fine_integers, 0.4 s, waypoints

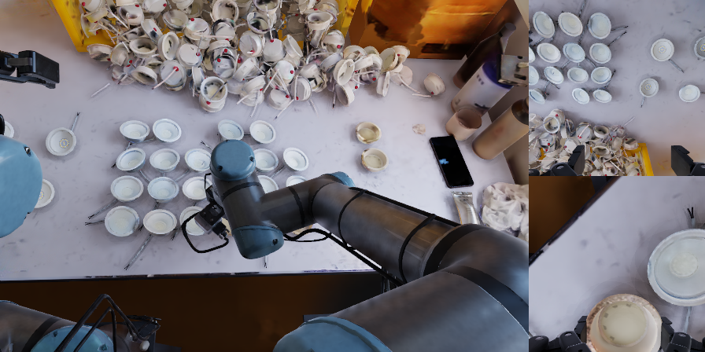R 296 -3 17, 0 0 -100, 71 70 0, 72. L 379 307 416, 47 2 -88, -1 100 2, 88. Camera 1 3 861, 44 -10 -89, -5 -100 8
29613,-275,1673,-12093,-28963,-9,7244,37941,30715,41550,-87,26542,315,8759

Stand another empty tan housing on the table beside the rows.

29534,-727,6599,-12087,-28950,-17,3216,37942,30714,41552,-86,26541,315,8760
